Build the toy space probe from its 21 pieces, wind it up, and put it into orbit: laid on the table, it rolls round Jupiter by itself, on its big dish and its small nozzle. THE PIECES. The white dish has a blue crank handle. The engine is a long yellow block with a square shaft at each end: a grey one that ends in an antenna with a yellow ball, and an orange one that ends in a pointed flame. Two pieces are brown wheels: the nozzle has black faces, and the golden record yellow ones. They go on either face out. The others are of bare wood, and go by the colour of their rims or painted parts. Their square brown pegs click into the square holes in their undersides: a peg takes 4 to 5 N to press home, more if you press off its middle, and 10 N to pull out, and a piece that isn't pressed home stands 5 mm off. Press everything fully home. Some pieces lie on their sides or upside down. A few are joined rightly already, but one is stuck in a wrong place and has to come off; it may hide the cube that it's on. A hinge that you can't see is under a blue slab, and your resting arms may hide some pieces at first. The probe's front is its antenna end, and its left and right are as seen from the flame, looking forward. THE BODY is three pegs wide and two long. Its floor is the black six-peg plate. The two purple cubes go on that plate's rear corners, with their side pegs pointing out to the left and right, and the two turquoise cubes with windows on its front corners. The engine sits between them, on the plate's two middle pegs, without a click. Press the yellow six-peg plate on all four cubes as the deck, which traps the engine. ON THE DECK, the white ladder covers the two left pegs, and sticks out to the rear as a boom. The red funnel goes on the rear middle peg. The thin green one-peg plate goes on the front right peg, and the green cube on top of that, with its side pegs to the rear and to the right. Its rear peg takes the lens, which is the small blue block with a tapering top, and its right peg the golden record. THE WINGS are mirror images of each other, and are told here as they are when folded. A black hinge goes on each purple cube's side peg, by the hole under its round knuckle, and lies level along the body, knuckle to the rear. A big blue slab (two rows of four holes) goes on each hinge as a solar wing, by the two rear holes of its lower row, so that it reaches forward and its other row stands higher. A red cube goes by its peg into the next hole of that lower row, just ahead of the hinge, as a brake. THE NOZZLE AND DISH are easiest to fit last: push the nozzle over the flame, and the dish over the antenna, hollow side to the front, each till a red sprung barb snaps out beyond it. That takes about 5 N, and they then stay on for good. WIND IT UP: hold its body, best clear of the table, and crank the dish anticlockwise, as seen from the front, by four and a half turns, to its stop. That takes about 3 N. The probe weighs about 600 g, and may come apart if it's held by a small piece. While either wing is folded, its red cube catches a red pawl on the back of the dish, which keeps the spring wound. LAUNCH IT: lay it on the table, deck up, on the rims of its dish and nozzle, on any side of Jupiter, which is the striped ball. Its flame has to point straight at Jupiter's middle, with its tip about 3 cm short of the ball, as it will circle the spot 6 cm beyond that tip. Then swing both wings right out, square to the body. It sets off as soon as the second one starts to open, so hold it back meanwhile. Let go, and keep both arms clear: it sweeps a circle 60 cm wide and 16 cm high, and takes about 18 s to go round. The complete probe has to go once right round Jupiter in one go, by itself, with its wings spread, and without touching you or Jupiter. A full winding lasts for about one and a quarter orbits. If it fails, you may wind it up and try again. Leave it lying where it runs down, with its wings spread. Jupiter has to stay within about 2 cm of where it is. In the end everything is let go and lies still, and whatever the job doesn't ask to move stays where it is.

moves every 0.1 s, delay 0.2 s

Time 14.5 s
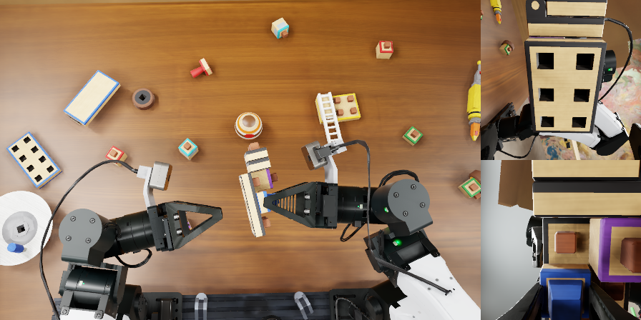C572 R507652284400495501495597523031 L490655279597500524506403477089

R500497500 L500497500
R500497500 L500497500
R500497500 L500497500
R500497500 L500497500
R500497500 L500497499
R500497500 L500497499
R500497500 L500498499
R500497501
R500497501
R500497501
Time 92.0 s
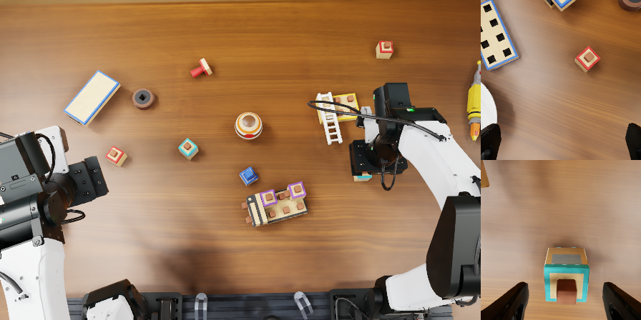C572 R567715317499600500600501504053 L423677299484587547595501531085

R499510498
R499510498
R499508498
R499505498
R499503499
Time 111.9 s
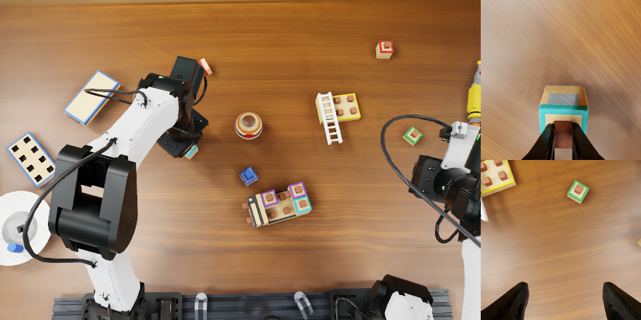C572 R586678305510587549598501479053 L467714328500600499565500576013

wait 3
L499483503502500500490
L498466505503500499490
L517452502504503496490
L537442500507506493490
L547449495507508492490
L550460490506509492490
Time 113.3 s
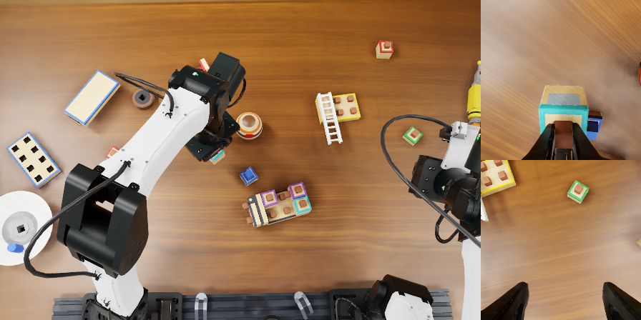C572 R586678305510587549598501479053 L485699321502600498576500565013

L540482477503509495490
L538483476503509495490
L536483475503509495490
L535485473502509495490
L534486471502509495490
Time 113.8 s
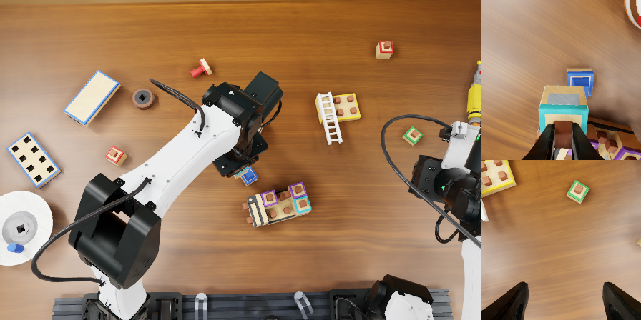C572 R586678305510587549598501479053 L500698311501600498585500552013

L532487470502509495490
L530489468501509495490
L528491465500509495490
L525494465500508495490
L519495472499506495490
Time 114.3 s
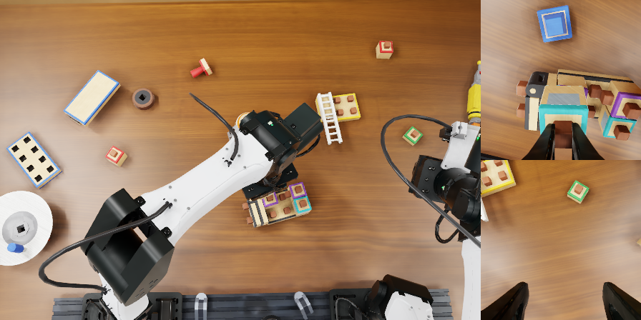C572 R586678305510587549598501479053 L512697299502600498592499539013

L513500477499504496490
L509505481499503497490
L507507482499503497490
L506505484499503497490
L505503487499502498490
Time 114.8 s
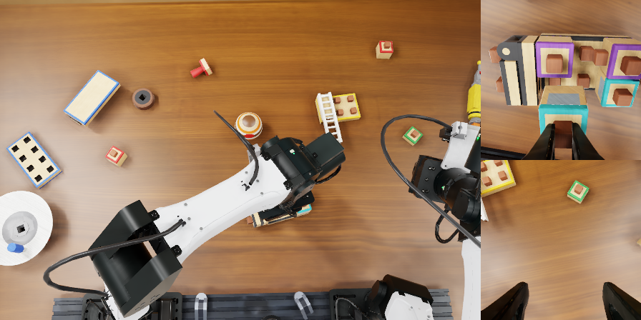C572 R586678305510587549598501479053 L518700290503600498595498531013

L502502492
L500502496500501499490
L497503499
L496504501
L495506502500500500490
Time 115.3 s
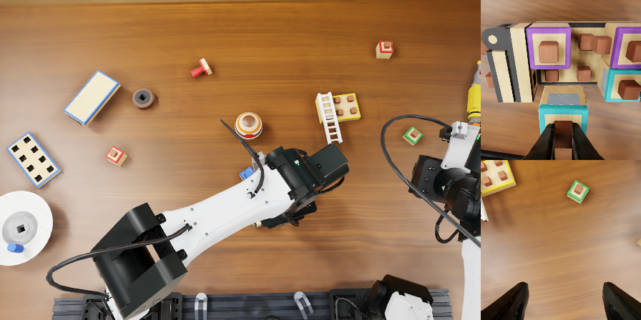C572 R586678305510587549598501479053 L519702289503600498596498529013

L495504501
L496503501
L496502501
L496502501
L496501501
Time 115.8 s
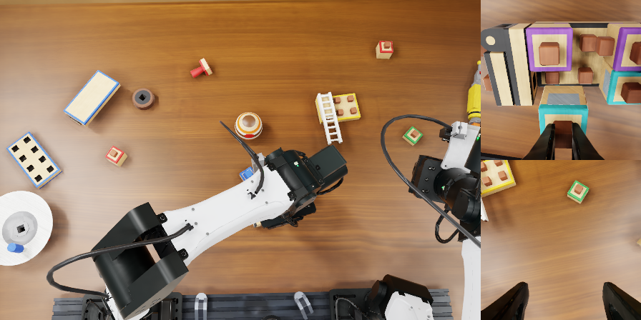C572 R586678305510587549598501479053 L519704288503600498596498529013

L496501501
L497500501
L498499501
L500498501
L500497501
L500497501
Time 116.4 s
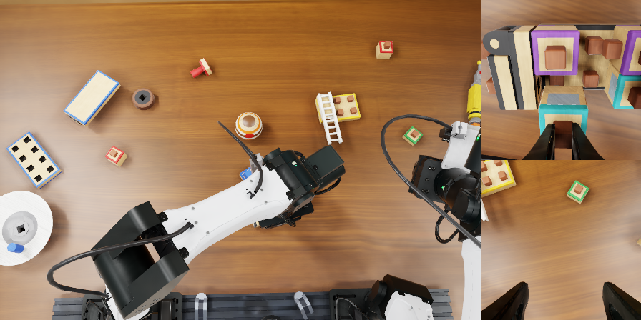C572 R586678305510587549598501479053 L518705289502600498596499529013

L501497500
L501497500
L501497500
L501498500
hold
hold
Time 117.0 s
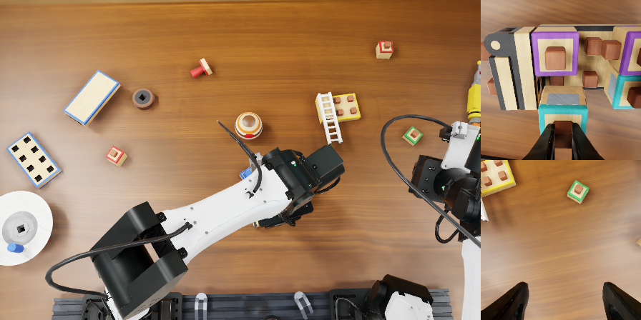C572 R586678305510587549598501479053 L518704289503600498596498529013

hold
L500501500
L501502500
L500503500
L500504499500500501490
L498505500500500502490
L497506501500500503490
L496508502500500504490
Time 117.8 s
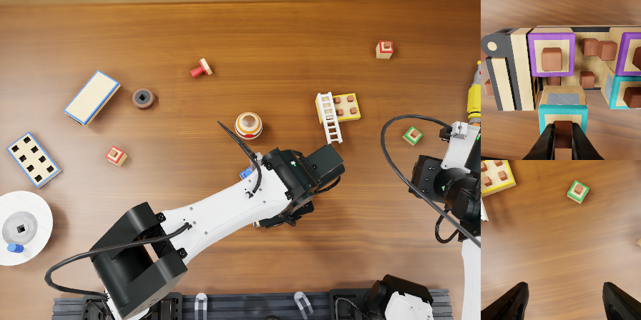C572 R586678305510587549598501479053 L518704289503600499596497529013

L495509503500500504490
L495510504500500504490
L494511504499500505490
L494511503499500505490
L495511503499500504490
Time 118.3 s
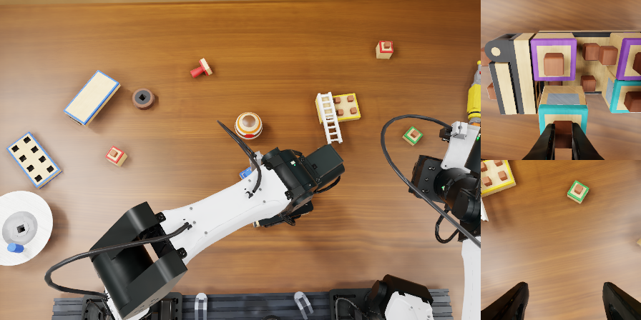C572 R586678305510587549598501479053 L518704290502600500596498529013

L496511501498500504490
L496511501498500504490
L497511500498500504490
L497511500498500504490
L497509500498500503490
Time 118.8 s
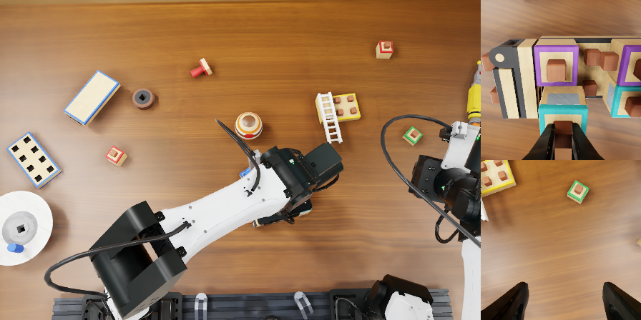C572 R586678305510587549598501479053 L517705291501600501596499529013

L499505501
hold
hold
hold
hold
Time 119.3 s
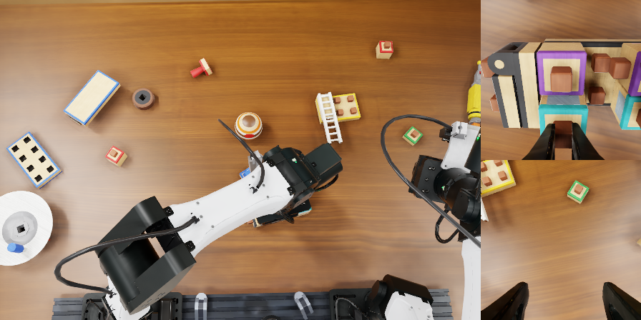C572 R586678305510587549598501479053 L516707291499600499596502529013

hold
L501501500
L500503500500500501490
L499504499
L499506499499500502490
L501504500
L502503501
L504501502501500499490
L505499503
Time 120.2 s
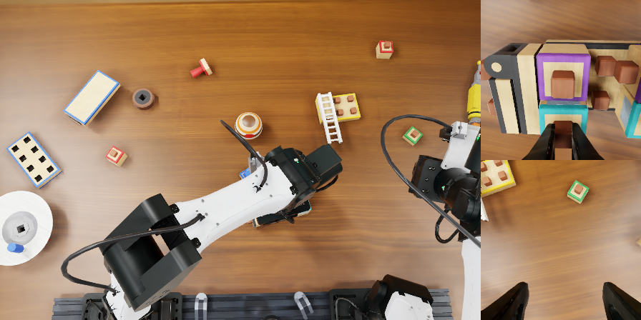C572 R586678305510587549598501479053 L516709291496600498596504529013

L503499501
L501499500
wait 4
L498505498500500500490
L495510496
L492514495498501502490
L490514493497501504490
L489516492496501505490
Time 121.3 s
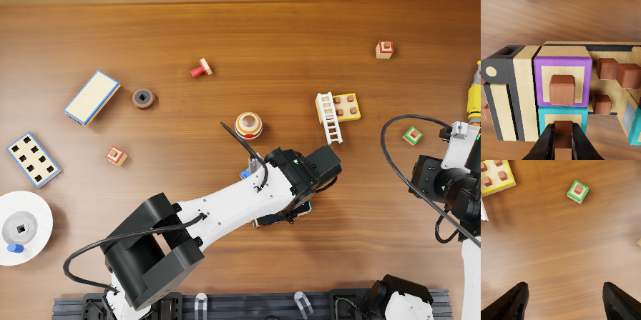C572 R586678305510587549598501479053 L516711291497600499596503529013

L488519491496500506490
L488519491496500506490
L488519492496500506490
L488519491495500506490
L488519491495500506490
L491514493497500504490
L494509495498500502490
L496504497499500501490
L499499499500500499490
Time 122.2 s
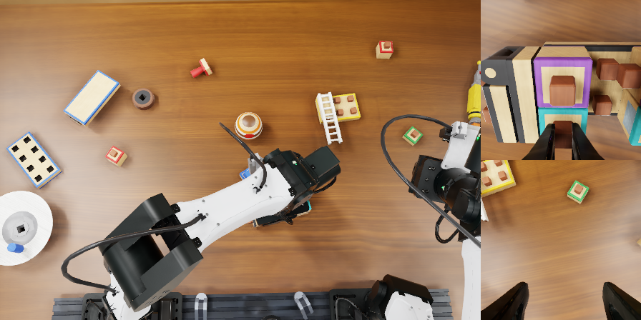C572 R586678305510587549598501479053 L516711291498600499596502529013

hold
hold
hold
hold
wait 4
L499500499499500500523
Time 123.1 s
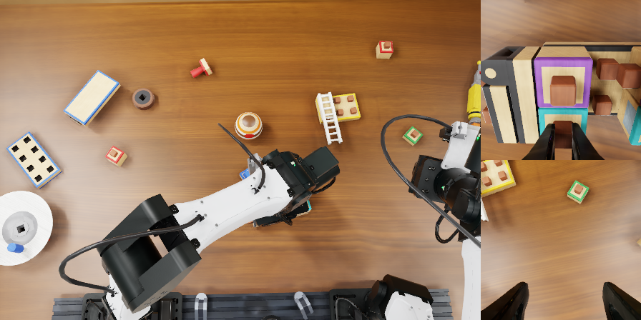C572 R586678305510587549598501479053 L516711291499600499596502529013

L499500499499500500523
L500499499499500500516
hold
L501499499
L501499499
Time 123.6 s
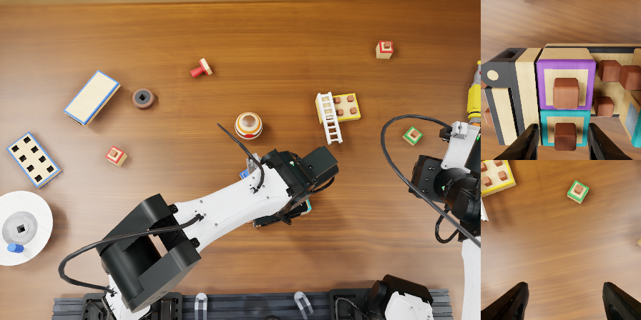C572 R586678305510587549598501479053 L516711291499600499596502529034

L504484500501500499500
L506470501502500497500
L511457505502500496500
L516449509503500494500
L526456516502500494500
L533466522501500495500
L532481522500500496500
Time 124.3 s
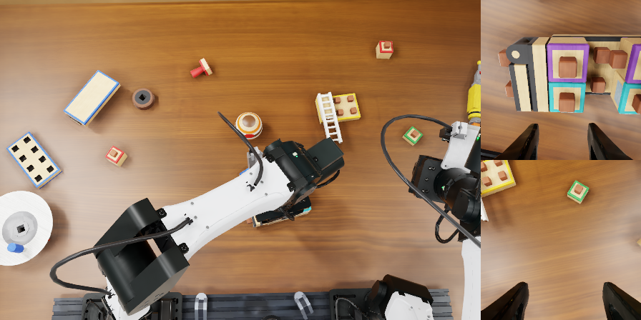C572 R586678305510587549598501479053 L517698291498600498596502529034

L526497522
L521502520499499501500
L521501521
L518500519
L512501514
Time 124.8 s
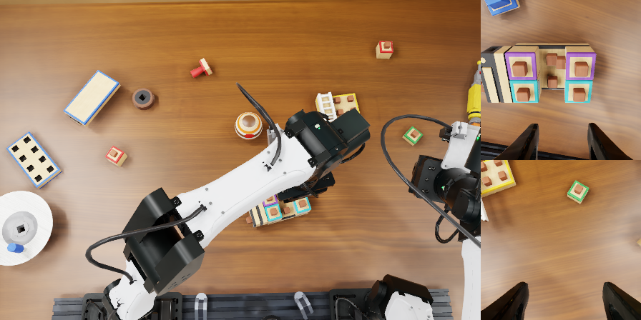C572 R586678305510587549598501479053 L527692300501600498596499529034

L508507510
L504511506
L503513505501500501500
L502516504
L499519502500500503500
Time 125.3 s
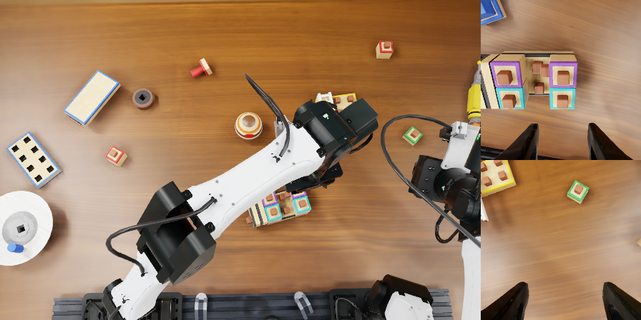C572 R586678305510587549598501479053 L529691303503600499596497529034

L498519501500500504500
L498517502500500504500
L498514502500500503500
L498513502500500503500
L498512502500500503500
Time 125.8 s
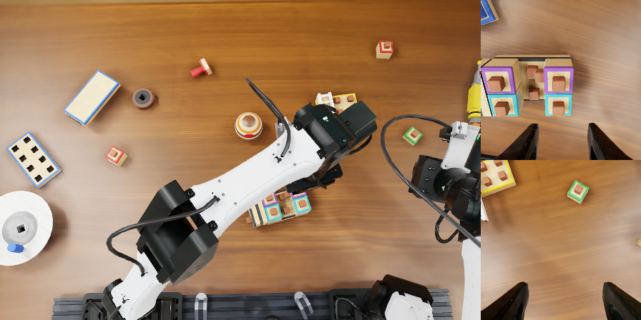C572 R586678305510587549598501479053 L530694303503600499596497529034

L498510502500500503500
L498510502500500503500
L498510502500500503500
L498509502
L498505501
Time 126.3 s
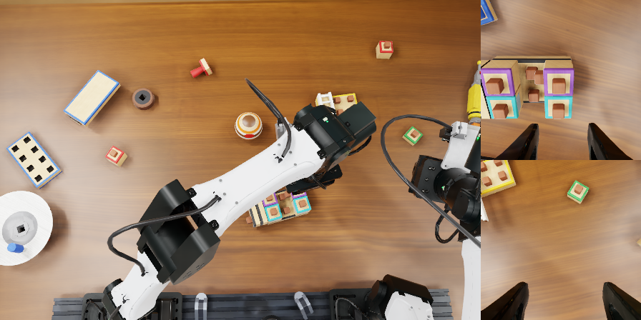C572 R586678305510587549598501479053 L530696303502600499596499529034

hold
hold
hold
hold
L499511502501500501500
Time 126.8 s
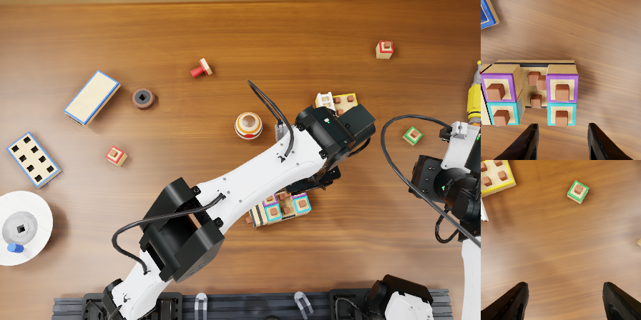C572 R586678305510587549598501479053 L529698303500600499596500529034

L498522503501500502500
L495528502501500504500
L494527502500500505500
L495518501500500504500
L496515501
L498512502
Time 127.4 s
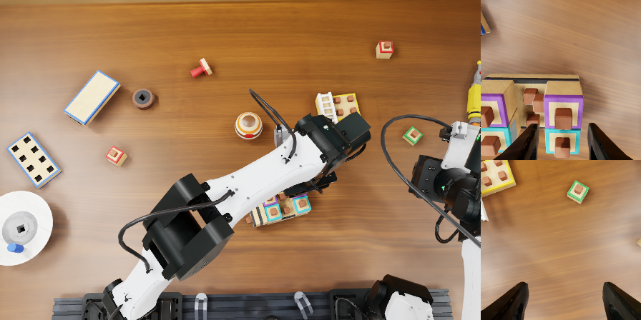C572 R586678305510587549598501479053 L528707304497600500596503529034

L497510501
L498509500
L498509500
L499507500
L501501497499500499500
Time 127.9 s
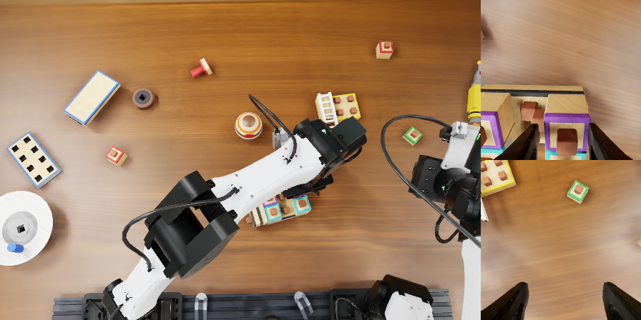C572 R586678305510587549598501479053 L528711305497600501596503529034

L503496495498500497500
L503496495498500497500
L503495495498500497500
L503495495498500498500
L503494495498500498500
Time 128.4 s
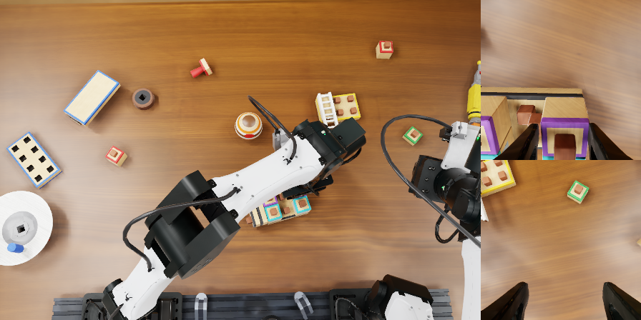C572 R586678305510587549598501479053 L528712305497600501596502529034

L503494496498500497500
L503494497499500497500
L502494497
L501494498
L501494499
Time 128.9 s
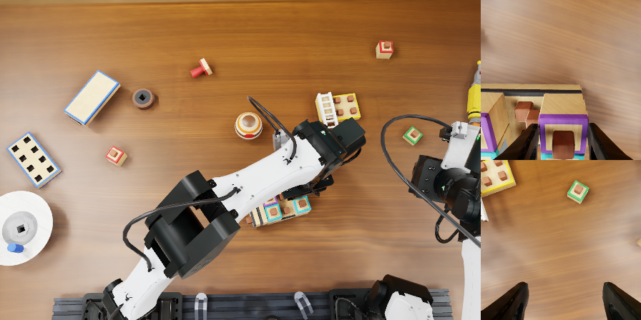C572 R586678305510587549598501479053 L529712304498600500596502529034

L501494500
L501495500
L500497500
hold
hold
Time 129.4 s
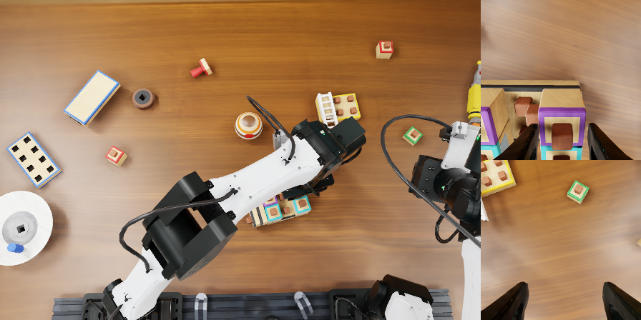C572 R586678305510587549598501479053 L529710304500600500596500529034

L500500500500500501471
L500500500500500500471
L501500501500500500489
L501500501500500500494
L501500501500499500494
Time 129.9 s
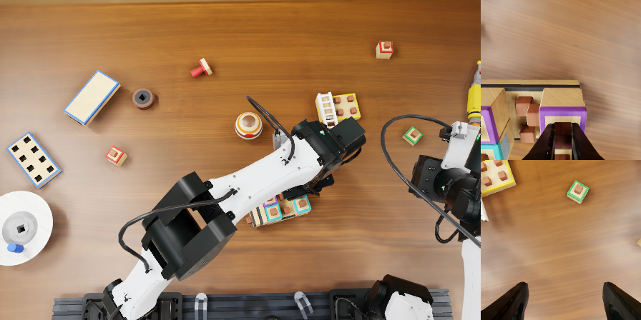C572 R586678305510587549598501479053 L529710304500600500596500529013

L501500501500499500494
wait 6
L502500501
L502500501
L502500501
hold
hold
hold
hold
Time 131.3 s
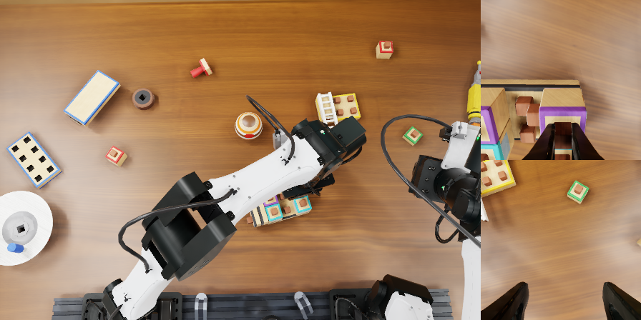C572 R586678305510587549598501479053 L529710304500600500595500530013

R491504497497492501500 L500488502501501500490
R481509495495484502500 L500474504503501500490
R473512492494478504508 L503471502500497493490
R468514491494474506508 L505474500498494485490
R464515489494471507508 L502472498497491479490
R462515488495469508505 L497468497496490476490
R461513487496469508507 L494469496495492477490
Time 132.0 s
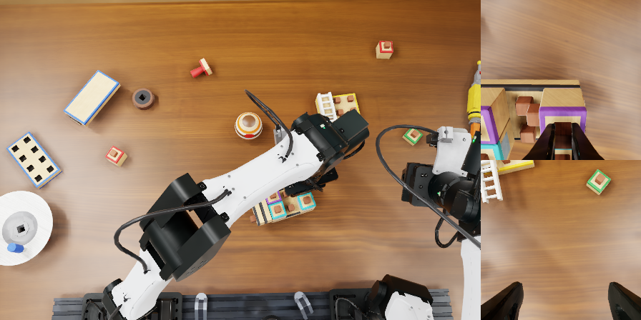C572 R579681302498590544600503499062 L531703305510600500594491534013

R460512486497469509505 L494473494495493477490
R460510485498469510506 L493476492495495477490
R461508484498469511500 L491476490495496477490
R461506483500469512506 L490474489496497476490
R461505482501469513500 L489474488497498475490
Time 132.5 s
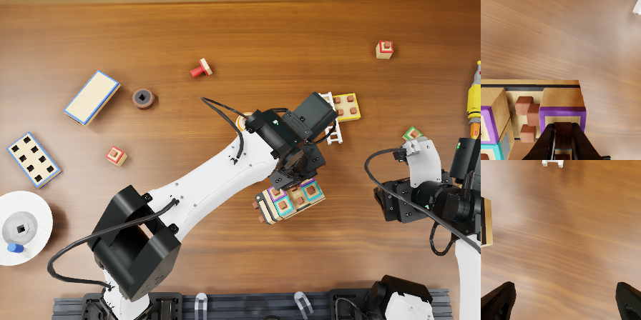C572 R567685297476591535594513532072 L529693307539592502583464543013

R460503481501470513506 L488473484497499475490
R460500481502470514505 L488473482497500474490
R461498480503471515506 L487473479497502474490
R463497479504472516505 L486473477498503474490
R463495479505472517500 L484474473499504474490
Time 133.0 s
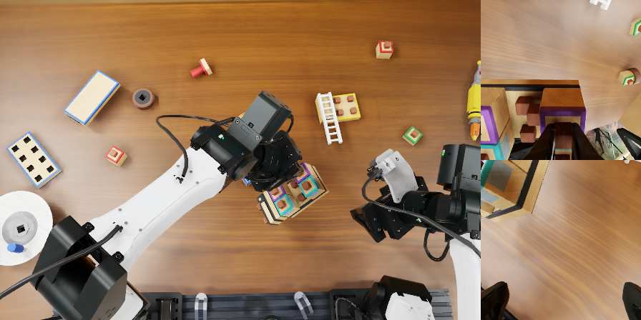C572 R555686290454586523575523562082 L524684306566575507565439545013

R463492479507473518500 L483474471499505474490
R464490479507474519500 L480476467500507475490
R465488478508475520500 L479478464501508475490
R466485479509476521500 L478481459503510476490
R467484479510477522500 L477484456504512476490
